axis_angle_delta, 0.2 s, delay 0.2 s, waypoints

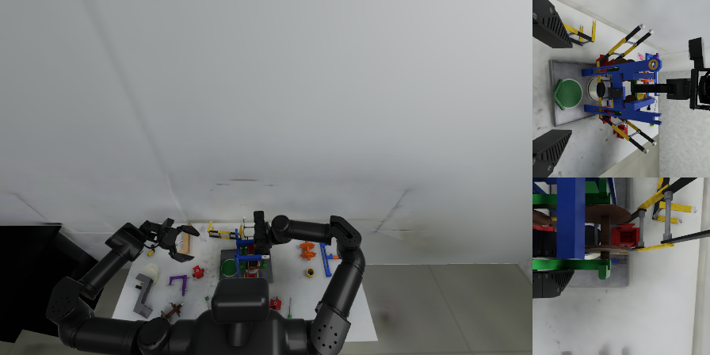R 376 -72 141, 0 0 -100, 5 -100 0, 14. L 383 224 216, -3 -82 -57, -100 4 0, 107. Camera -91 -56 1232, 67 -3 -74, -2 -100 2

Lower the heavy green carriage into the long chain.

right position: -0.1 1.1 0.0; rotation: -0.14 0.53 0.84 0.3; gripper: 0.0
left position: 0.1 0.1 0.0; rotation: 0.46 0.84 -0.29 0.2; gripper: 10.6
